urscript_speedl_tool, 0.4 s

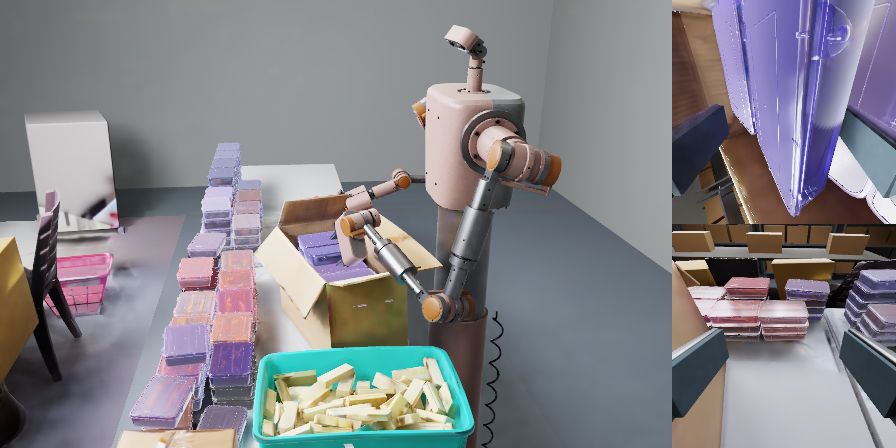R -33 759 2198, -93 35 -10, -12 -1 99, 78. L 4 762 1857, -32 61 72, 21 79 -57, 76. Camera 1029, 0 34 94, 100 0 0

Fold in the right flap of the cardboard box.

speedl(in_tool([0.000, 0.000, 0.000, 0.00, 0.00, 0.00]), a=5) # right
rq_move(0) # right
speedl(in_tool([-0.005, 0.025, -0.042, 0.00, 0.00, 0.00]), a=5) # left
rq_move(6) # left
